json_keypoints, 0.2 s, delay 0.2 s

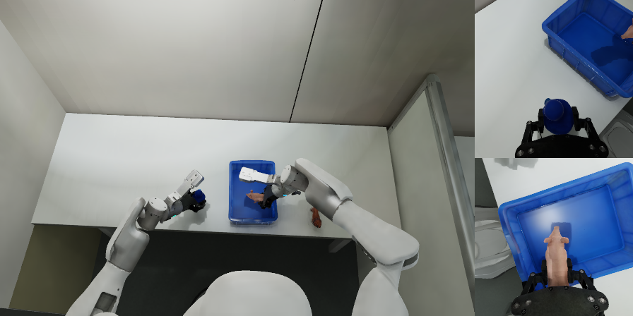R 512 -31 115, 6 34 -94, 98 -18 0, 27. L 495 205 106, 51 -39 -76, -60 -80 1, 43. Camera 77 38 1297, 45 3 -89, 8 -100 1
{"right": {"points": [504.4, -71.2, 228.1, 489.0, -26.4, 115.4, 535.1, -34.8, 115.5]}, "left": {"points": [433.9, 252.2, 198.0, 476.6, 180.0, 106.7, 514.3, 229.8, 106.3]}}

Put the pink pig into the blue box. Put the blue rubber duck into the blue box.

{"right": {"points": [513.1, -70.1, 185.6, 504.7, -28.7, 72.9, 524.7, -29.2, 73.0]}, "left": {"points": [444.7, 232.5, 206.3, 501.6, 180.3, 113.9, 513.1, 196.7, 113.8]}}
